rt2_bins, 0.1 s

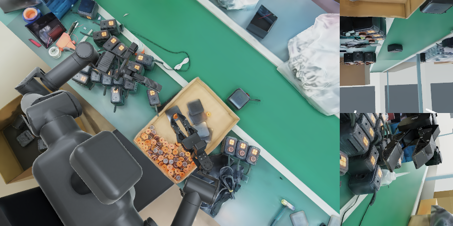R 329 36 190, 9 97 -21, 98 -12 -15, 25. L 334 173 237, 48 -87 -12, 0 -14 99, 46. Camera 229 -59 1209, 8 12 -99, 81 -58 0

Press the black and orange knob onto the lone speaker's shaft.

0 130 133 135 142 129 128 226 131 122 128 117 133 127 148
